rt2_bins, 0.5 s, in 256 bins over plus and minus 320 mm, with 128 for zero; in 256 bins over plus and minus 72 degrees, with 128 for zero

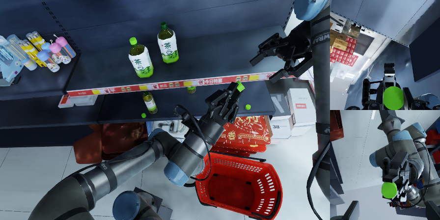R 470 -37 258, -63 63 -46, -77 -60 22, 88. L 423 13 225, 90 -32 31, -12 49 86, 29. Camera 71 0 674, 42 35 -83, 38 -91 -19

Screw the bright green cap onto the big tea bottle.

0 125 132 126 128 127 129 0 128 128 128 128 128 128 255
